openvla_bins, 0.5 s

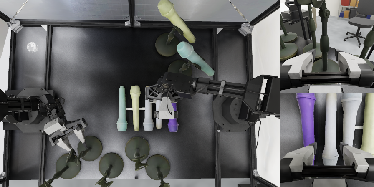R 96 31 856, 0 35 94, -100 1 0, 55. L -250 229 786, 50 86 8, -86 50 -6, 46. Camera 927, 1 -8 -100

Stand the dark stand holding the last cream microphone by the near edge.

124 132 104 118 108 174 254 121 92 124 131 124 118 255
